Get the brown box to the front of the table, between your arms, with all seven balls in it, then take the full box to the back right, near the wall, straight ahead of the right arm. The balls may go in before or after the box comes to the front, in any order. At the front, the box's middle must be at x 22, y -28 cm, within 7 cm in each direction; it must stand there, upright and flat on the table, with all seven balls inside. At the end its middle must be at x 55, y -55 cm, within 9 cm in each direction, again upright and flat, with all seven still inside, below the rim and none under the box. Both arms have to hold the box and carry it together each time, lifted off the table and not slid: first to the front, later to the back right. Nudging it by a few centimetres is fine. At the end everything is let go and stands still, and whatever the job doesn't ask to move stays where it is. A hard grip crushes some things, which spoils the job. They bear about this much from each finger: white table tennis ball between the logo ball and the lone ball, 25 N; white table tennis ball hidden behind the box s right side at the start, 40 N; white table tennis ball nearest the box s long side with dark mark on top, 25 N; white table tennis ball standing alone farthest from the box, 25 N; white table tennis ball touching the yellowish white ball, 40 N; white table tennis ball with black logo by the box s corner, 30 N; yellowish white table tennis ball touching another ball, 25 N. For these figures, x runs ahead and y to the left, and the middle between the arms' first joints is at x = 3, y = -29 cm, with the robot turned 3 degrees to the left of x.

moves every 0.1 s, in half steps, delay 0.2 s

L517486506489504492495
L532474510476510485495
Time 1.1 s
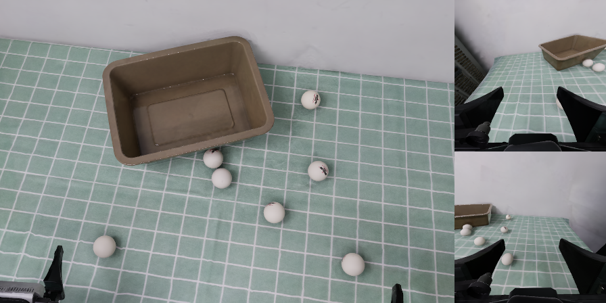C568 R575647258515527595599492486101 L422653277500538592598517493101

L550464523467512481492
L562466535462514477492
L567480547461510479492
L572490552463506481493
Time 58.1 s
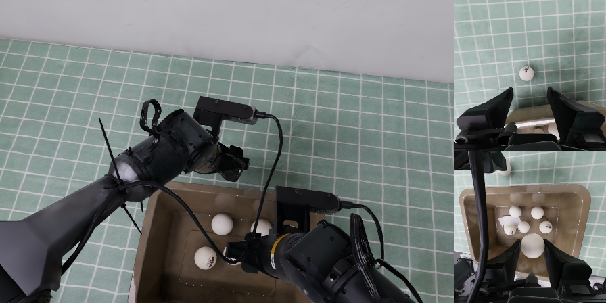C568 R514658274485598513598517490039 L494669318509597524596498474063

R493498509 L493512519
R495494507 L494508515
R497494507 L494506513
R497494507 L494506513
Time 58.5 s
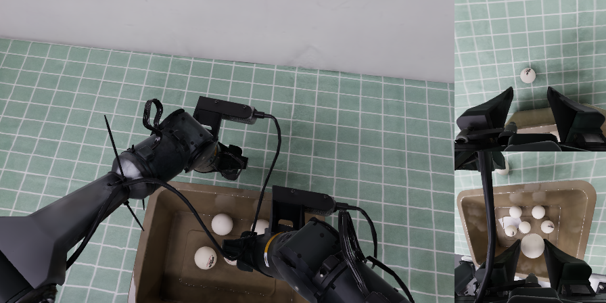C568 R513660274485598511598516487039 L494671319508597524596499474063

R499494506 L494506513
R499496504 L496504511
L497502508
L499502504
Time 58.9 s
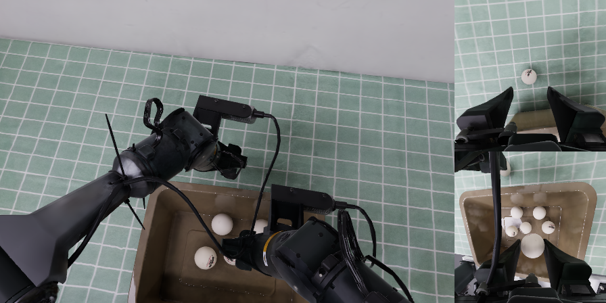C568 R513659274485598512598517487039 L493671320507597525596500473063

hold
hold
hold
R488516490 L501524504
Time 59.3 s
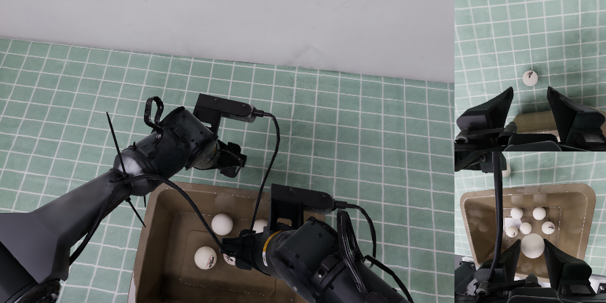C568 R513659274485598513598516487039 L493672321507597525596500473063

R479532479 L501550508498500500500
R472552472 L502570512
R473566470 L498582512
R478570473 L497572508496500503495
R480572475 L499560508498500502495
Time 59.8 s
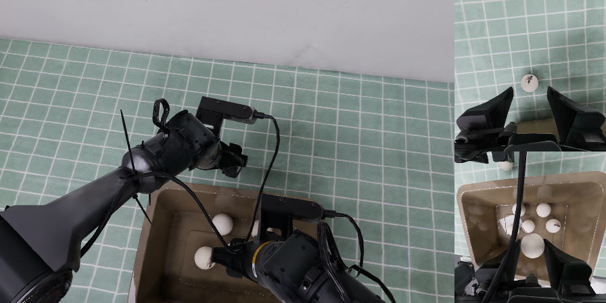C568 R509664272485598513598517488039 L494678323507596525596500473063

R483572478 L499536504498500500492
R485572480 L498520500498500500492
R489564483 L497508496498500500492
R492556487 L497502494498500500492
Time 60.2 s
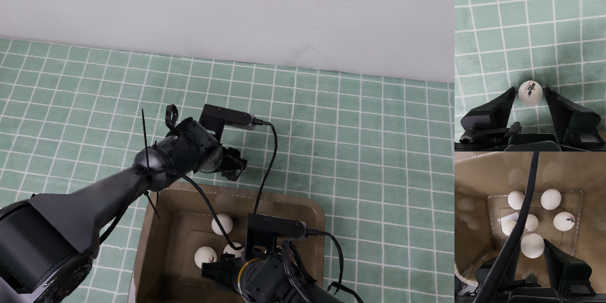C568 R505673268485598513598516487039 L494687324507597525596501472057

R497536492500500502514 L497500494498498500492
R501522494500500500507 L497500494498498500492
R505510495500500500508 L497486490498498500492
R505504495 L496470486498500500492
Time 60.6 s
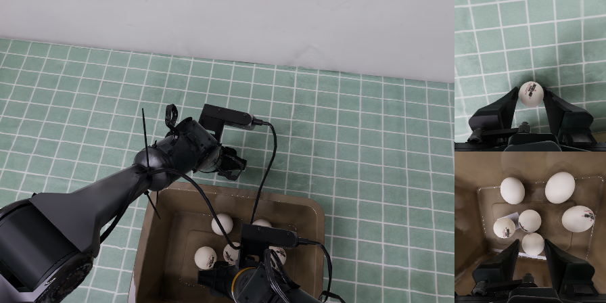C568 R503682266485598514598517487044 L494688325506597525596501472045

R517488489 L495450479498500500493
R524472486 L494430473498498500495
R545442477 L496416462498498500495
R562420471 L498410456496498499506
